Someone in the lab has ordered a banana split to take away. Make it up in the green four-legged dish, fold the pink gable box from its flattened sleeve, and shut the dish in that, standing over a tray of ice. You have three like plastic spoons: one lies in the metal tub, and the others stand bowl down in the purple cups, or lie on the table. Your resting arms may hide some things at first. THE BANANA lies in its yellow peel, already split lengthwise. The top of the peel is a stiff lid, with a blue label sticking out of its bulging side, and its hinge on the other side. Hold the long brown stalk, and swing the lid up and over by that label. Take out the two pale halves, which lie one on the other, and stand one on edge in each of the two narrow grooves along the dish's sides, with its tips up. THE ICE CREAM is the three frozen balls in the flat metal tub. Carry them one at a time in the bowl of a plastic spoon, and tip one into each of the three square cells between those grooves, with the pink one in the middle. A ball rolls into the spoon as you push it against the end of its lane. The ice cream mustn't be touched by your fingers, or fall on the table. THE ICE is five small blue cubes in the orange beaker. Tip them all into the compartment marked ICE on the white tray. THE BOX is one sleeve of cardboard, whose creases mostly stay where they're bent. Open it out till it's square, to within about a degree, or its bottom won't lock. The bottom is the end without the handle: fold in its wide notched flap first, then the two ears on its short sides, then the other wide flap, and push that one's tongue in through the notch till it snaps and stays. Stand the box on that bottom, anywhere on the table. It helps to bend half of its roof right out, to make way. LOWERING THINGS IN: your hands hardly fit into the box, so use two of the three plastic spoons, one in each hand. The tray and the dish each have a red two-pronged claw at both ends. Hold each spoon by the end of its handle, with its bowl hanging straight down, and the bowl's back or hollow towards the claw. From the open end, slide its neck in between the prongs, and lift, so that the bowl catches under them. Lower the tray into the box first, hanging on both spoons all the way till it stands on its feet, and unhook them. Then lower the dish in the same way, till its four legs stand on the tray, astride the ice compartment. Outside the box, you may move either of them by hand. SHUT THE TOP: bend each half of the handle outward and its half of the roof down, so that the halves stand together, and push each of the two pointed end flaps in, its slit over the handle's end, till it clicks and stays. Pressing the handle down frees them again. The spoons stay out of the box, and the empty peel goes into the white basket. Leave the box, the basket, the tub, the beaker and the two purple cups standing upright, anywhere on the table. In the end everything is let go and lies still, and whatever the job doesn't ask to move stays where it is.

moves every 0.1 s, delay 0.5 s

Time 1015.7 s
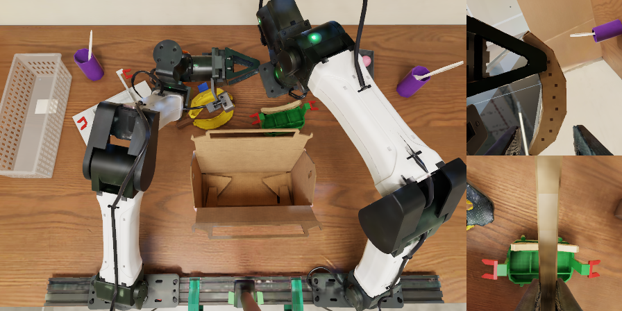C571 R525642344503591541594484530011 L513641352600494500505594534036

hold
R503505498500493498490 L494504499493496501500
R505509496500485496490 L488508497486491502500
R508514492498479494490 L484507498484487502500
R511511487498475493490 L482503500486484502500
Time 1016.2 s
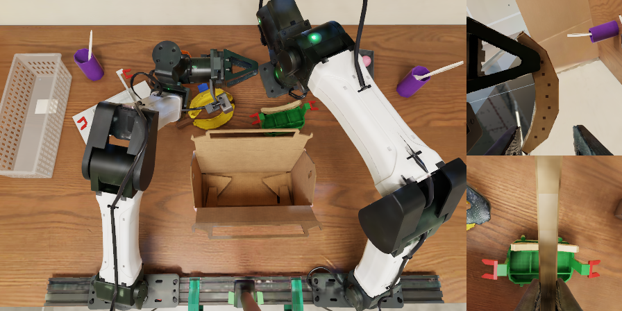C571 R525642344502591541594484530011 L513642352600495501505594533036

R509503488500473495490 L482504502485483503500
R508500488501472495490 L482507503484483503500
R508502487501471495490 L482508504485483503500
R508505486500471495490 L482509503484483504500
R507507486499471494490 L482510503483483504500
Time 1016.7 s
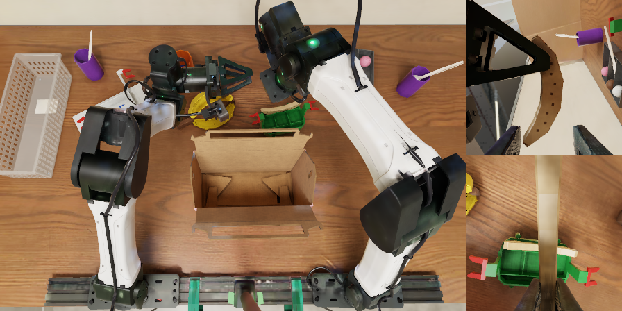C571 R527648344502592539589480542011 L509646350600499508500599515036

R507506487500471495490 L481508503483483504500
R506506487500471495490 L481509503482483503500
R507505486500471495490 L480510502481482503500
R506505487501471495490 L481511502481482503500
R505505487501471496490 L480511502481483503500
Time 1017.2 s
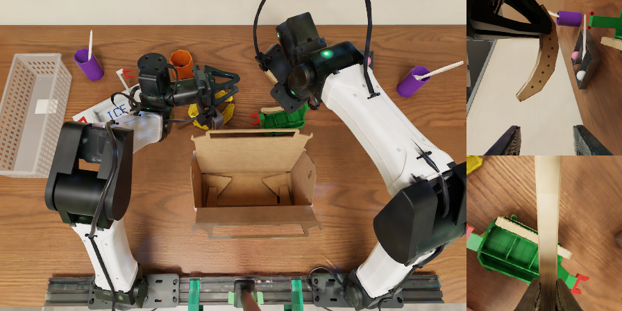C571 R532653342496593536566475570011 L501651348595511529493599485036

R506506487500471496490 L480511502481483503500
R506506487500471496490 L479512501480483503500
R506506487501471495490 L480512501480483504500
R505507486501471495490 L480511501480483504500
R505507486501471496490 L480511502481483503500
